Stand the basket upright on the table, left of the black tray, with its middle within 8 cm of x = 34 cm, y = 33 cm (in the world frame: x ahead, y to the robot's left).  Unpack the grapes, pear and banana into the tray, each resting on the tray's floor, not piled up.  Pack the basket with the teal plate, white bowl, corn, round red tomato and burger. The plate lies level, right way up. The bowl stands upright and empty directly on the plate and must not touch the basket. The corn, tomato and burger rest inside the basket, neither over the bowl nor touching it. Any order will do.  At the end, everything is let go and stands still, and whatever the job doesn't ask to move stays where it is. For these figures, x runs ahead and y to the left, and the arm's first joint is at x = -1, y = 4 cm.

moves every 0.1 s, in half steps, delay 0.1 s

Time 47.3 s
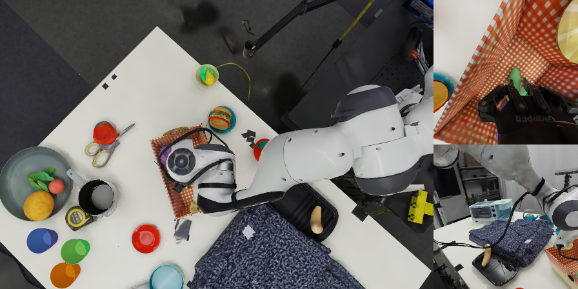C582 R483803261499600495444495418031e584674274

R545416490499500504469
R536384500501496504470
R532360507501492504470
R556356507503480501490
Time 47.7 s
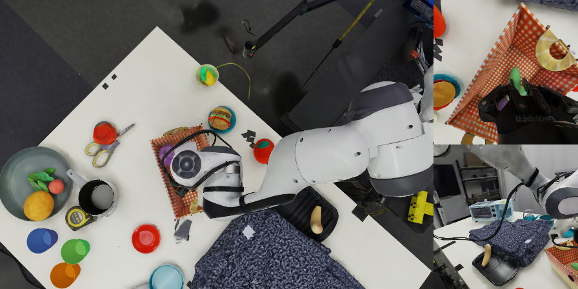C582 R485796258498600493445493417030e587668273

R579362506504468501490
R623396498504456501490
R657424492504450501490
R687458488504446499490
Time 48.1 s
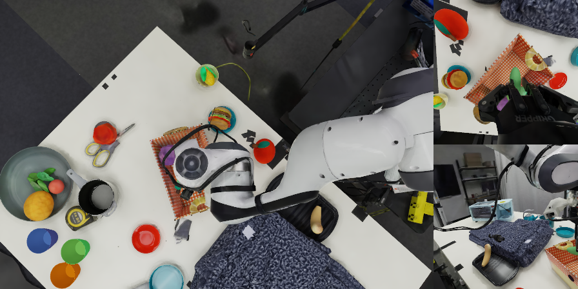C582 R491775257498600493457493410030e597654276

R699478485503444501490
R701490485501442504490
R700494483500442506490
R698494483498442507490
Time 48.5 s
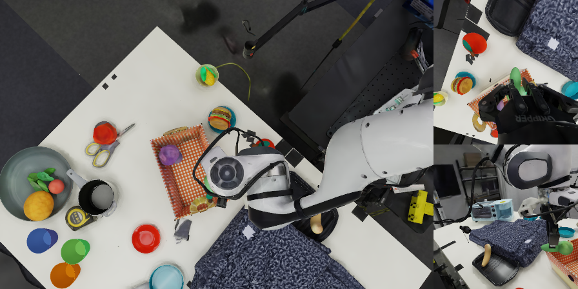C582 R515773253502600495482496402029e610642278

R696490484498442507490
R694492485496442508490
R690492484496442508490
R678512487495444508490
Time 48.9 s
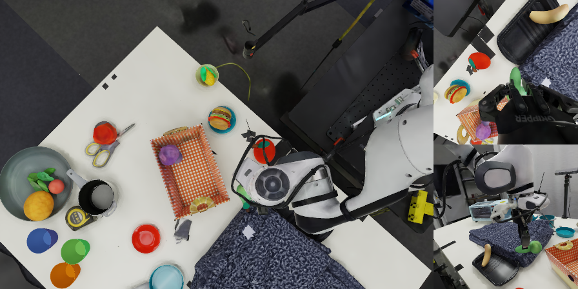C582 R541774248504600496509496401029e623634282

R665532487494444506490
R628564494494448506490
R594588500494450506490
R555592504494466506490
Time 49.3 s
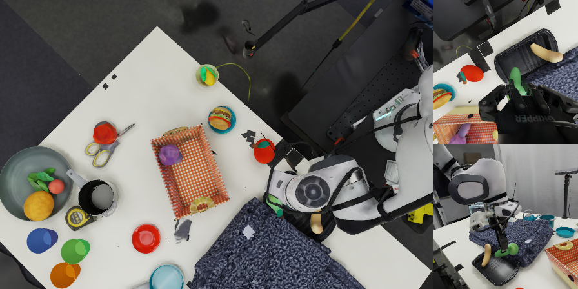C582 R562780245505600496535495407029e630631284

R525590506496480506490
R508562505498490505490
R500536506498494507490
R495514504498496507490
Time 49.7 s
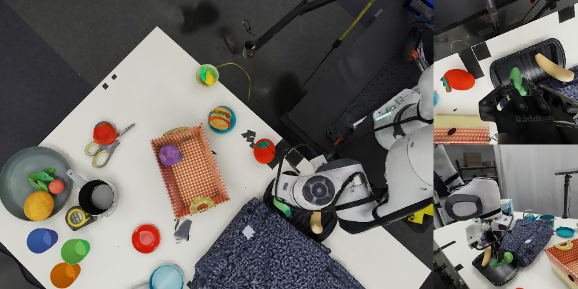C582 R568792245506600496545493411028e625634279

R492500503498498507490
R494496502496498506490
R496496501498498505490
R497496503498498505490
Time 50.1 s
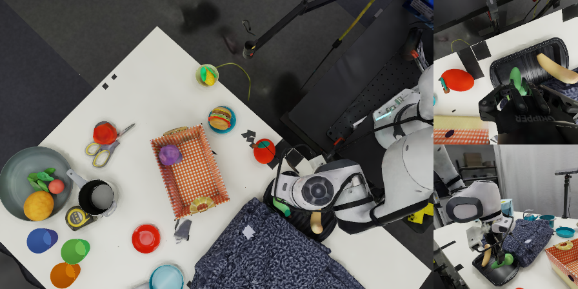C582 R568793245505600496546494411028e624635277

R497498503498498505490
R499498503498498505490
R499498504498498505490
R499498504498498505490
R499498504498498505490
R499498504498498505490
R499498504498498505490
R499498504
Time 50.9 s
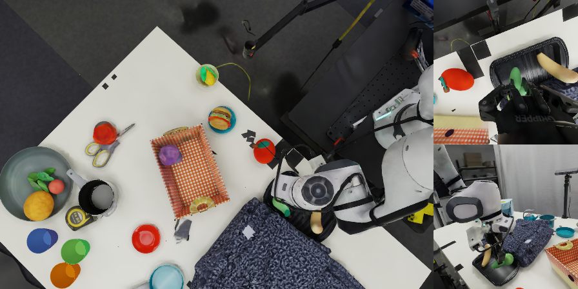C582 R567793245505600495546494411028e624635277

R502498506
R506500504
R506498504
R505498502
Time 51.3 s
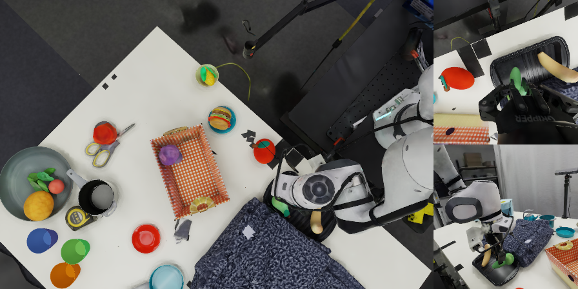C582 R567793245504600495546494412028e624635277

R505498502
R505498502
R505498502
R505498502
R505498502
R504498501
R503496501
R502496499
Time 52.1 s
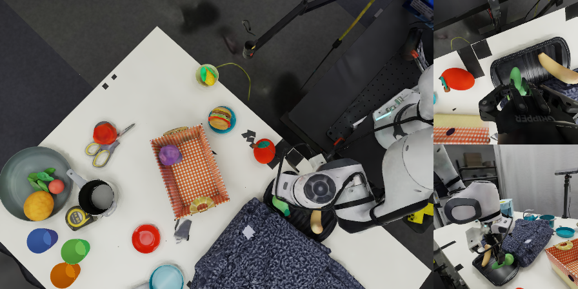C582 R567793246503600495546494412028e624635277

R500496500
R500496500
R498512501
R496528499
R496538499
R497544497
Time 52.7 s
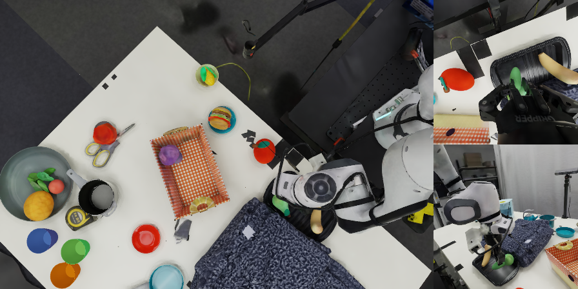C582 R567794246503600494546494412027e623635277

R495546498
R490544497
R488542496
R485542495
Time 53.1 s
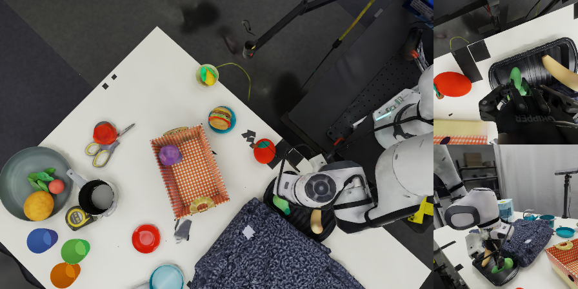C582 R569799246503600495547494412027e620638274

R488530496
R490520497
R490512495499500498524
R490510495499500498524
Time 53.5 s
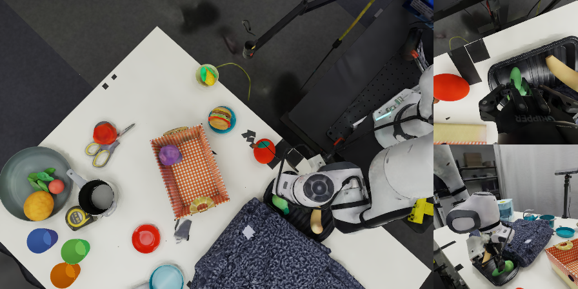C582 R568802246503600495547495412027e617640272

R492510495499500498524
R492510495499500498517
R490508495499502498509
R490508495
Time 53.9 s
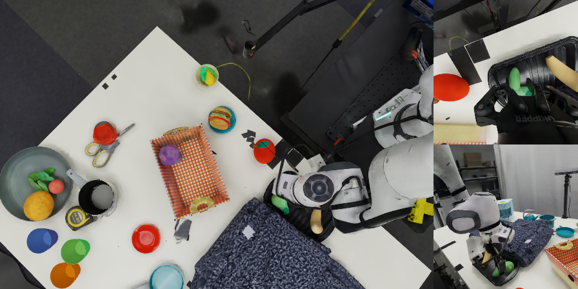C582 R568802246503600495547495412051e616640272

R490508495
R490508495
R490508495
R492508495
R494506496
R499504496
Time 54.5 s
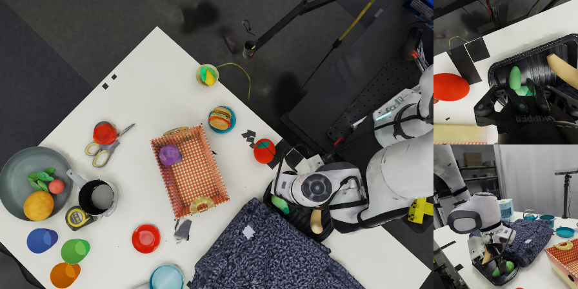C582 R568803246503600495546494411052e616640272

hold
hold
hold
hold
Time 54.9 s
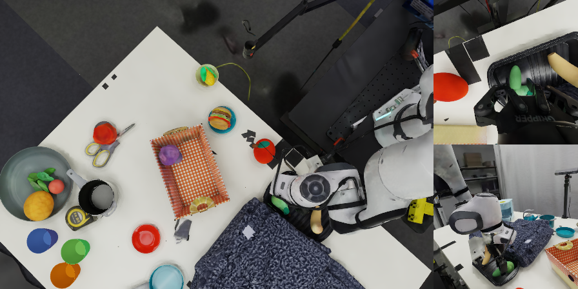C582 R567804246503600495546494411052e615641272

R503478501
R501456502
R501426504
R503398508
R499390509
R500392513502500499500
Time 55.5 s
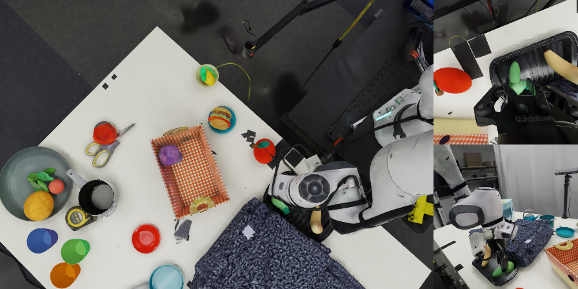C582 R565797245503600494546494412052e619638275

R479410525503500501536
R455428535503500501536
R415442548504500501534
R381450554506498498525
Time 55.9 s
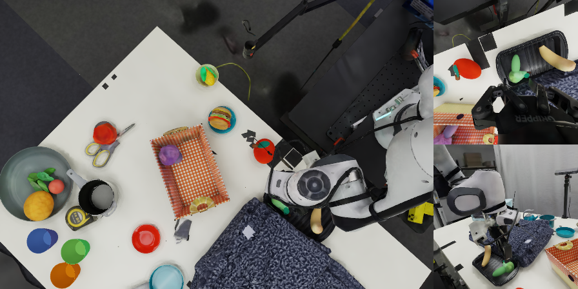C582 R559785247502600494546494412068e626633281

R352456560506496498516
R334462564506494500507
R326472565508494499500
R325480563510494498500
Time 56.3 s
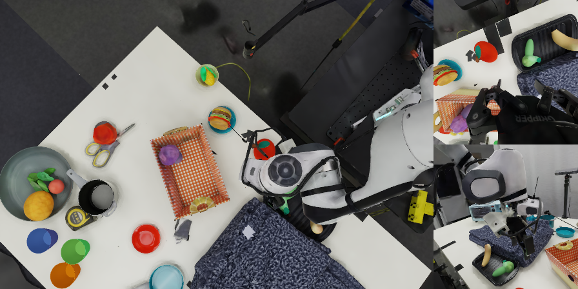C582 R539776254500600493546494411088e622634283

R323484562511494496500
R322484560511492496500
R318484562510492498500
R316482562510494498500
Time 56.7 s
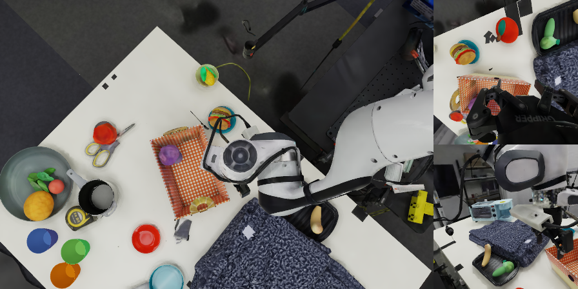C582 R514771262500600494547495412088e611640282

R318482562510494498500
R317482560509494497500
R328484554509494497500
R339488550509494497500
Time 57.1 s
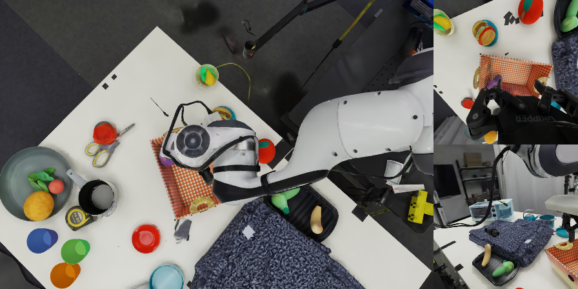C582 R489767271499600496549497413088e598651282

R367494538508496497500
R389498529508496497500
R427502516506496498500
R453504506506496498500
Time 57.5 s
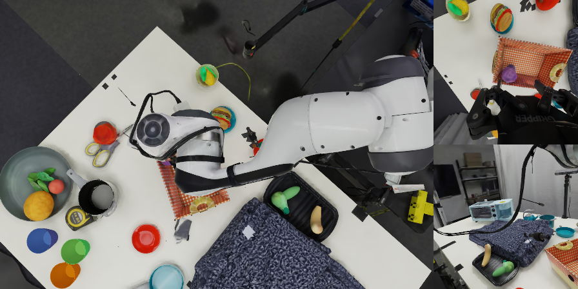C582 R473764277500600498549498413088e588662283

R475504501
R487502500
R494500502
R497500503
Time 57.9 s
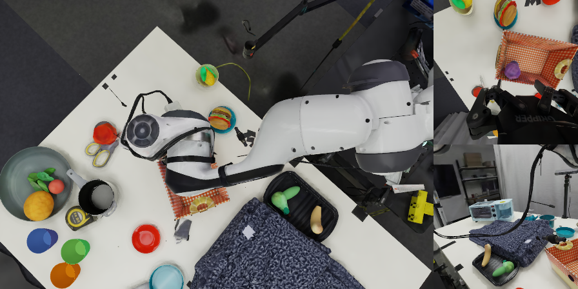C582 R467765277499600499550499414088e584668284

R499500504
R499500504
R500500506
R500500506
R500502506
R500502506
R500502506
R499500504
R499500504
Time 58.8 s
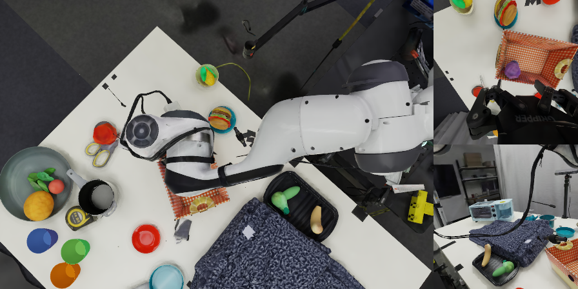C582 R467765277499600499550499414088e584669284

R499500504
R500500506
R500502506
R500502506
R500500506
R500500506
R500500506
R500500506
R500500506
R500500506
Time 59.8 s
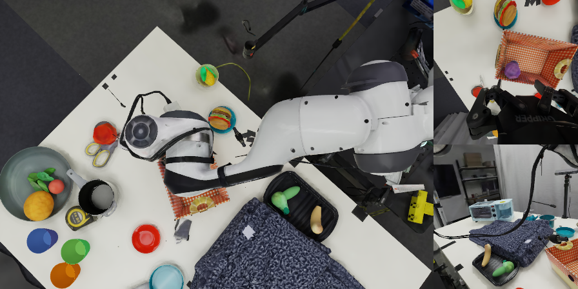C582 R467765277500600499551499414088e583669284

R500500506
R500500506
R500500506
R495518508
R491538510
R491562510
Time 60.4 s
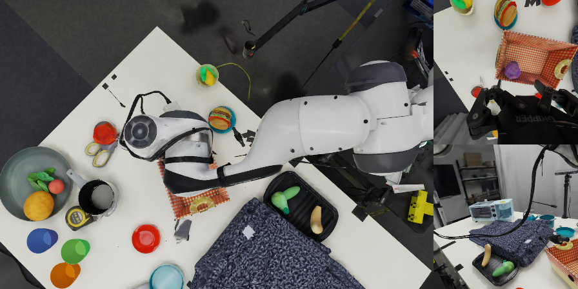C582 R467766277501600499551499414088e583670284

R488580509
R487586505
R484586502500502506500
R482570498500502506500
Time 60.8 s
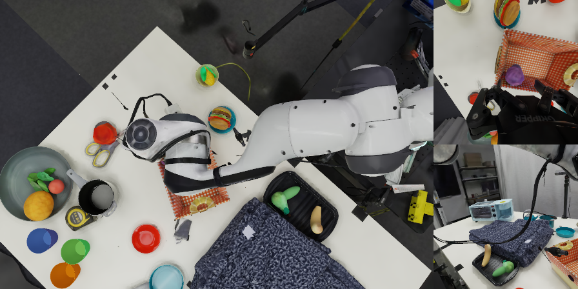C582 R468775279503600500551499414088e581674283

R483554495498502507500
R485538493498502507500
R485530493496502508500
R486528490496502506500
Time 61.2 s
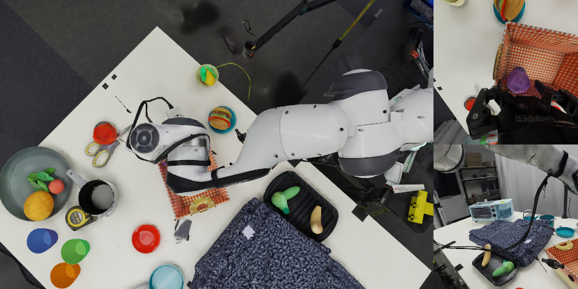C582 R468785280503600502551500414088e579679283

R488530490496502506500
R492520490496502506500
R497510491496502506500
R497504491496502506500
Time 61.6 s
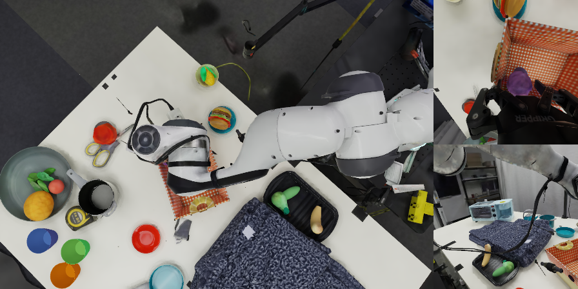C582 R468788280503600502551501414088e578681283

R497502492496502506500
R497502492496502506460
R497502492496502506460
R497502492496502506460
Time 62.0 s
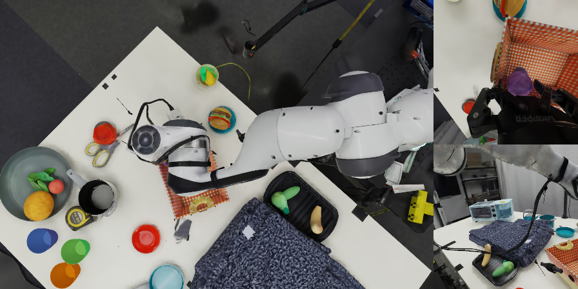C582 R467788280503600502551501414080e578681283

R499502492496502506460
R502502493495502504460
R506500494496502501460
R506496494496502501460
